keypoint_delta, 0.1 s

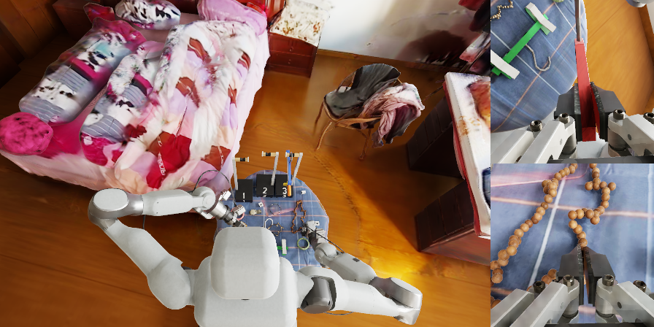R 315 1433 495, -11 71 70, 99 0 16, 6. L 3 1170 352, 62 71 -33, 51 -68 -52, 10. Camera 1442, -1 84 54, 100 1 0

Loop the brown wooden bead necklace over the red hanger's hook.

R501467504494499498482500499 L500500500495507505505493495
